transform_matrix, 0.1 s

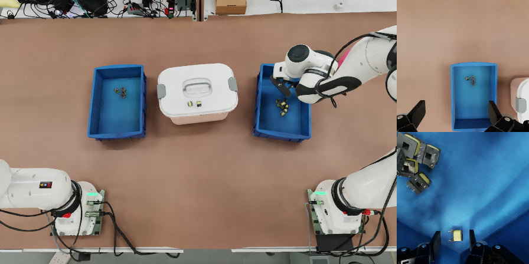R 524 -438 32, 20 -32 -93, 82 58 -3, 45. L 569 474 472, 4 -4 -100, 4 -100 4, 90. Camera -87 23 1040, 35 0 -94, 0 -100 -1
right matrix: -0.542 0.817 0.196 0.524 0.752 0.576 -0.320 -0.438 -0.375 -0.026 -0.927 0.032; gripper: 0.045
left matrix: 0.999 0.040 0.037 0.569 0.041 -0.998 -0.043 0.474 0.035 0.044 -0.998 0.472; gripper: 0.090

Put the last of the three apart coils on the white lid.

right matrix: -0.542 0.818 0.194 0.525 0.753 0.575 -0.320 -0.437 -0.373 -0.027 -0.927 0.029
